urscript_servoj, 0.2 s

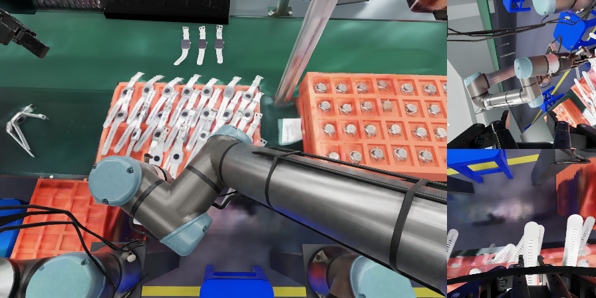R joints 144 -80 119 -135 -102 62, 233 152 77, 23 -3 -97, 14 99 0, 21. L joints 97 -81 71 -18 -137 91, 342 288 466, -50 -80 -33, 48 6 -88, 59. Camera 75 -5 710, 39 1 -92, 1 -100 -1
servoj([2.5149, -1.3967, 2.0725, -2.3532, -1.7733, 1.0751]) # right
rq_move(193) # right
servoj([1.7001, -1.4131, 1.2453, -0.3197, -2.3879, 1.5875]) # left
rq_move(84) # left

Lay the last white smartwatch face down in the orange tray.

servoj([2.5028, -1.3861, 2.0753, -2.3577, -1.7502, 1.0652]) # right
rq_move(255) # right
rq_move(85) # left
